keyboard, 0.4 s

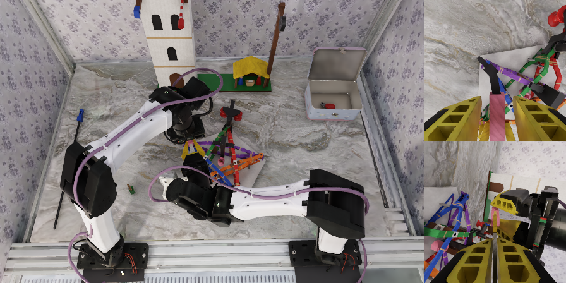R -67 786 389, -18 30 94, -16 -95 27, 3. L -84 808 468, 6 97 23, 97 -11 22, 35. Camera 953, -2 87 49, 100 2 0

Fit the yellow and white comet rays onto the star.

R> x3 L> f1 x1
